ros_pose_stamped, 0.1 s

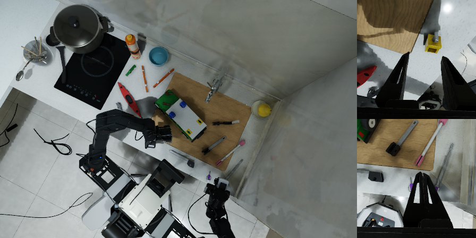R 296 -201 200, 67 24 -70, 34 -94 0, 0. L 244 185 80, 1 6 -100, -83 -55 -4, 40. Camera 237 8 1458, 12 10 -99, 65 -76 1
right_pose: {position: {x: 0.2964, y: -0.2008, z: 0.2005}, orientation: {x: -0.910, y: -0.157, z: -0.379, w: 0.068}}
right_gripper: {position: 0.0000}
left_pose: {position: {x: 0.2443, y: 0.1855, z: 0.0803}, orientation: {x: -0.881, y: 0.473, z: 0.012, w: 0.027}}
left_gripper: {position: 0.0397}

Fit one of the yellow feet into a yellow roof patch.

right_pose: {position: {x: 0.2965, y: -0.2009, z: 0.2003}, orientation: {x: -0.910, y: -0.157, z: -0.379, w: 0.068}}
left_pose: {position: {x: 0.2344, y: 0.1861, z: 0.0718}, orientation: {x: -0.867, y: 0.497, z: 0.030, w: 0.029}}
left_gripper: {position: 0.0406}
